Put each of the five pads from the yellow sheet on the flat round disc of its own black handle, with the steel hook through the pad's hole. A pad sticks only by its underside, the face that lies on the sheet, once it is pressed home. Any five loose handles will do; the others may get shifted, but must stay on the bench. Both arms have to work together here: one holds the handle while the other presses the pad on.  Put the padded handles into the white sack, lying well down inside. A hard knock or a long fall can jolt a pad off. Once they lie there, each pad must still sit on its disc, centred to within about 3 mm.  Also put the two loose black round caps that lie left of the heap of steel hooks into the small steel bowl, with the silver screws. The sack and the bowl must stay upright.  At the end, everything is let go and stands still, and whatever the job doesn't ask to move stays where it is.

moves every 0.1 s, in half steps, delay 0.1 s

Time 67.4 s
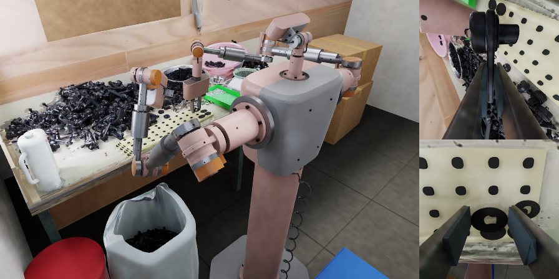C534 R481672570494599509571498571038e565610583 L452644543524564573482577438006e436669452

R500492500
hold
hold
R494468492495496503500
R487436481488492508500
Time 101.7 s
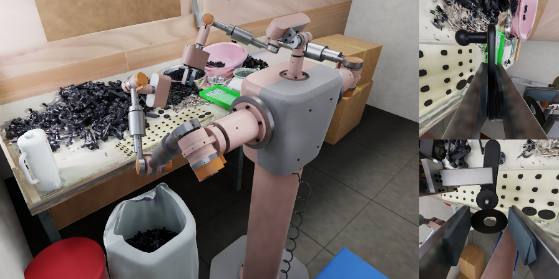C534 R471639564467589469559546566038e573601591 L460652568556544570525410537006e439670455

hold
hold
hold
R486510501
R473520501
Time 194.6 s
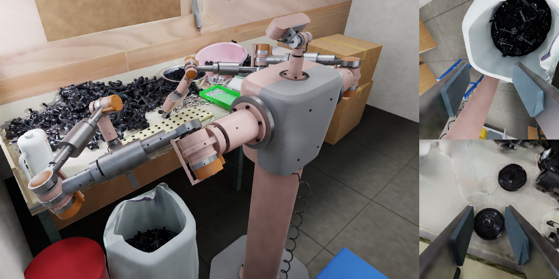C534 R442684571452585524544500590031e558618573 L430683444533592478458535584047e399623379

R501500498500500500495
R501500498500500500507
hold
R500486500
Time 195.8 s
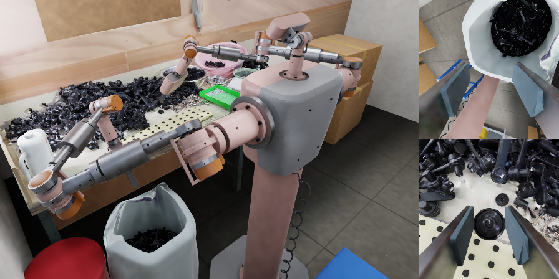C534 R442660570452584523544501590031e557606572 L430683444533592478458535584047e399623379

hold
hold
R507500516500502500500e507502511
R527498562500510500500e523500535
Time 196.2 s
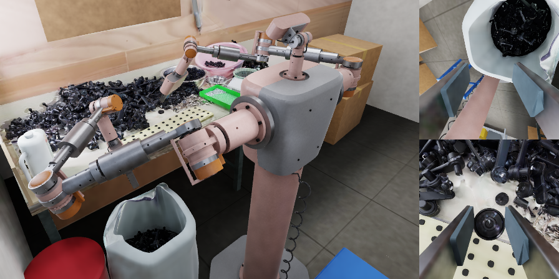C534 R442661571452585523544501590031e560606575 L430683444533592478458535584047e399623379

R551498619500522500500e542500564
R581498668502532501500e567500588
R609498696502538501500e588500603
R638498712503542500500e607500606
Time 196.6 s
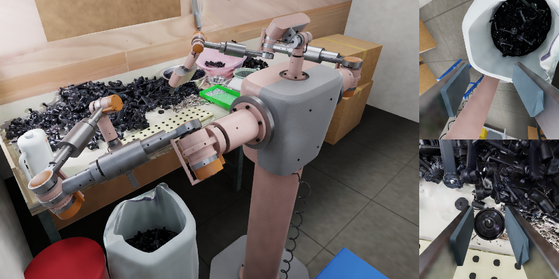C534 R458661602457585532563502578031e572606589 L430683444533592478458535584047e399623379

R658500706503544500500e622498600
R669502687501542498500e628498590
R669502663501538498500e627498573
R652502630502534501500e613498556
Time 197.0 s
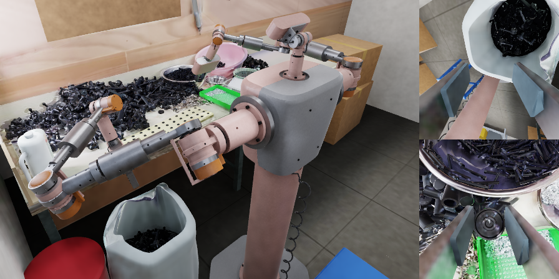C534 R491661641470584545583501555031e594606607 L430683444533592478458535584047e399623379

R622502595503526500500e591498538
R577502554501516498500e554500519
R530500520e522500508
R506500505
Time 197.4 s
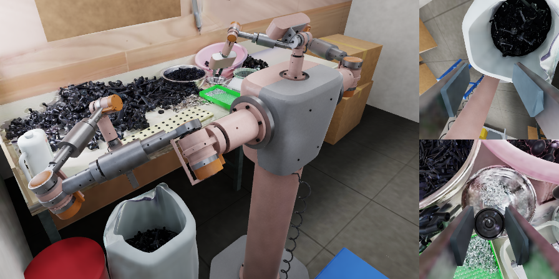C534 R509661654477584549590500543031e608606613 L430683444533592478458535584047e399623379

hold
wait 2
R496520507
R494542513
R493552515
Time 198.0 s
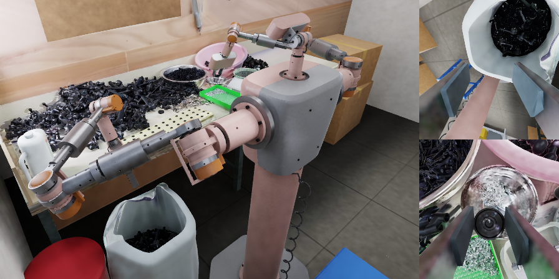C534 R508665655476584549590501544031e608607613 L430683444533592478458535584047e399623379

R493552515
R494542513
R495536512
R498528512
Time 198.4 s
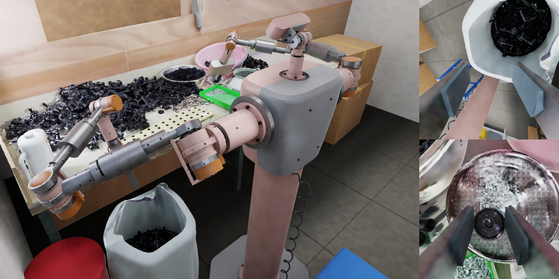C534 R506674658476584549590501543031e606612613 L430683444533592478458535584047e399623379

R498524512
R499514507500500500514
R500504500500500500509
hold
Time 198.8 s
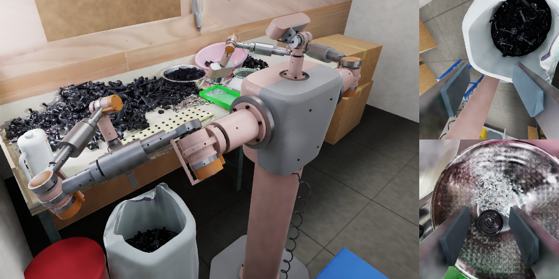C534 R506677659476584549590501543042e606614613 L430683444533592478458535584047e399623379

hold
hold
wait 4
R503464484
R506428468
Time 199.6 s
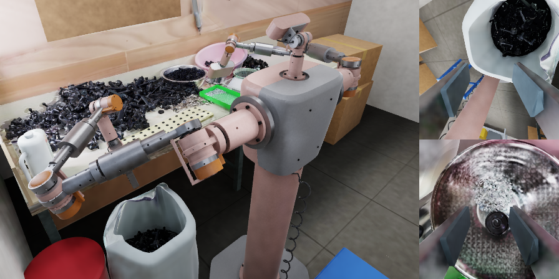C534 R507676658478584549590499543040e606612613 L430683444533592478458535584047e399623379

R504410461
R505410463
R502448479
R498484496
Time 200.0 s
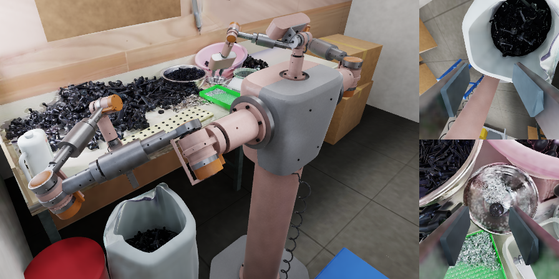C534 R507658651476584549590500544040e607605613 L430683444533592478458535584047e399623379

hold
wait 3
R481502489500494500500e488502495
R426506461502482501500e452508483
R358512420502468504500e407516461
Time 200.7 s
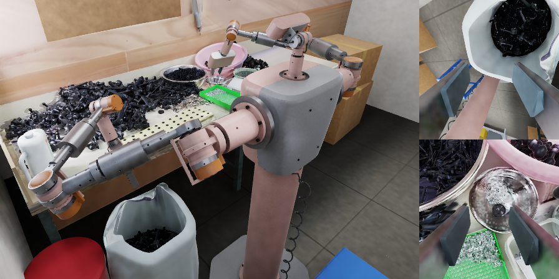C534 R498660647472583548586500552040e598606608 L430683444533592478458535584047e399623379

R309520373502456504500e371522436
R287526334503448505500e355526412
R287530300503446505500e356526392
R310530285503448505500e369524379
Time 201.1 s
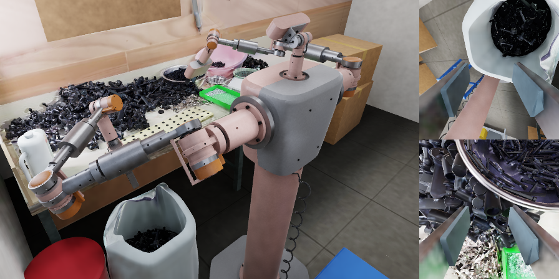C534 R460664617455581537564500577040e577610595 L430683444533592478458535584047e399623379

R344526293503454505500e393522381
R387522327502464504500e422516400
R436514389500480503500e455508436
R478506455499494502500e483504473
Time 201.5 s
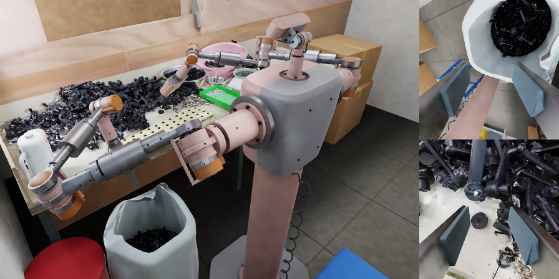C534 R435668582444579525541500591040e560613576 L430683444533592478458535584047e399623379

R496500492
hold
hold
hold
R499512502500500500460
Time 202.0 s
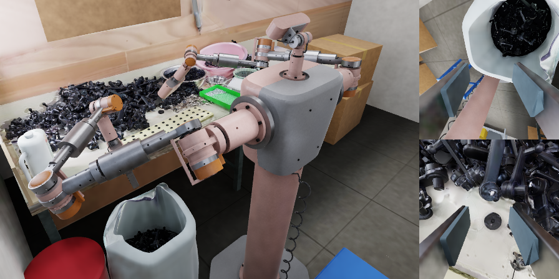C534 R435669581443579525540500591040e558614574 L430683444533592478458535584047e399623379

R500526503500500500460
R500530503500500500480
R500530503
R502518501
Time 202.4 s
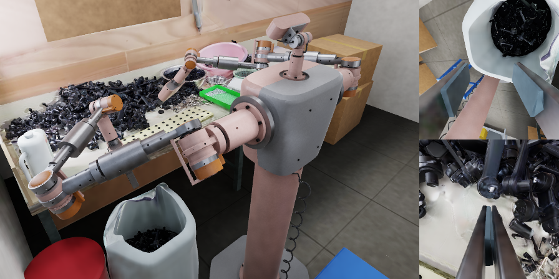C534 R434674581443579524540501592000e558616574 L430683444533592478458535584047e399623379

R502516501
R499518502
R499518502
R500510500
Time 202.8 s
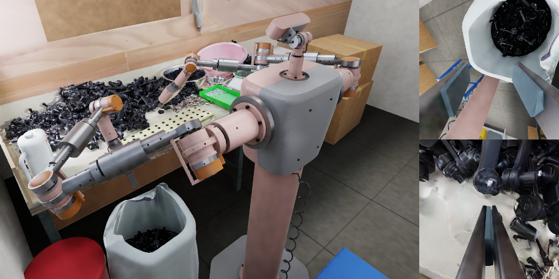C534 R435677582443579525541501591000e559618574 L430683444533592478458535584047e399623379

R502508501
R500510500
R502512501
R500512503
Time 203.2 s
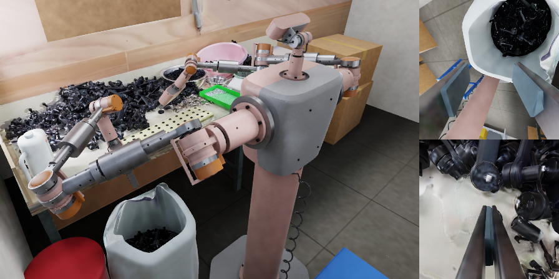C534 R435679582443579524541501591000e559619574 L430683444533592478458535584047e399623379

R499510502
R500506500
Re500512497
Re500510497
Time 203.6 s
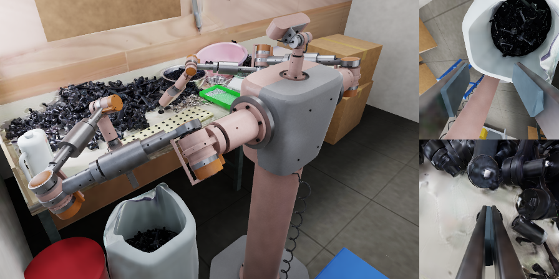C534 R435681583444579525541500591000e559620574 L430683444533592478458535584047e399623379

hold
R500504497
R498508499
R500510500
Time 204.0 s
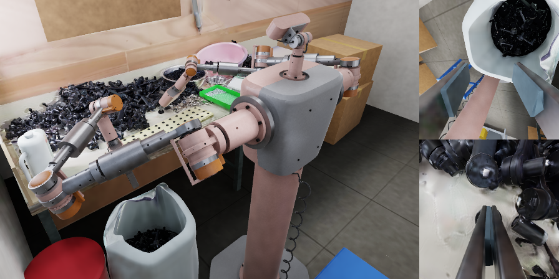C534 R435681583443579525541501591000e559621574 L430683444533592478458535584047e399623379

R500510500
R500510500
R500510500
R501510498
